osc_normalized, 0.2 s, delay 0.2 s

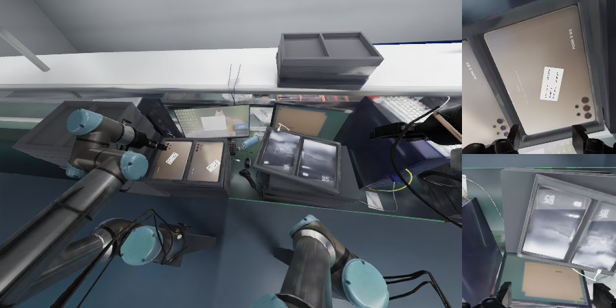R 370 -403 680, 49 1 -87, 0 100 1, 88. L 400 439 503, 38 -9 -92, 23 97 0, 60. Camera 62 -12 1033, 51 14 -85, 13 -99 -9

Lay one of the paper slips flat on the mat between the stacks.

[0.000, 0.000, 0.000, 0.000, 0.000, 0.000, -1.00, 0.006, 0.011, -0.072, 0.004, 0.009, -0.026, -0.06]
